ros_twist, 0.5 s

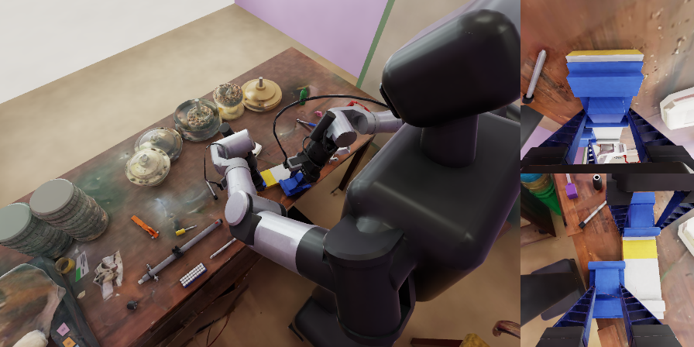R 306 -70 39, 17 47 -87, 93 -36 -1, 42. L 413 10 15, -9 -24 -97, 93 -37 0, 70. Camera 49 386 910, 37 -39 -85, -72 -69 0

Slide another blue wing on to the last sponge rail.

right_twist: {linear: {x: 0.000, y: 0.000, z: -0.003}, angular: {x: 0.01, y: 0.03, z: 0.01}}
right_gripper: {position: 0.000}
left_twist: {linear: {x: 0.002, y: -0.001, z: 0.002}, angular: {x: 0.00, y: 0.00, z: 0.00}}
left_gripper: {position: 0.029}
